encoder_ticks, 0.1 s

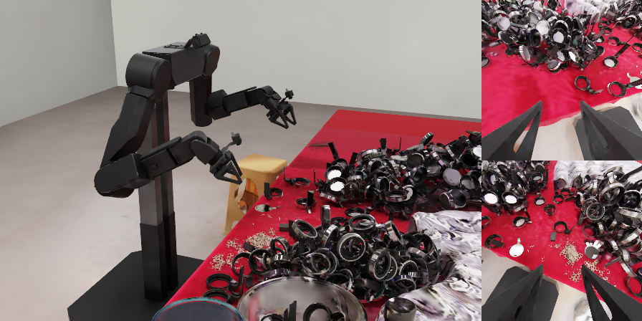R joints 9 24 -10 -128 -35 11 71, 449 -251 209, 69 27 -67, 36 -93 0, 60. L joints -18 -34 27 119 47 -17 -63, 435 372 212, 73 -18 -66, -25 -97 -1, 60. Torso joints 60. Base. Camera 1021 -1708 835, -34 88 -34, 93 36 0
2154,2323,1939,597,1651,2176,2859,60,1838,1662,2355,3405,2580,1852,1334,60,60,0,0,2048

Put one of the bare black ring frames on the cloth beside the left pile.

2154,2323,1939,597,1651,2176,2859,60,1838,1662,2355,3405,2580,1853,1334,59,60,10,3,2048
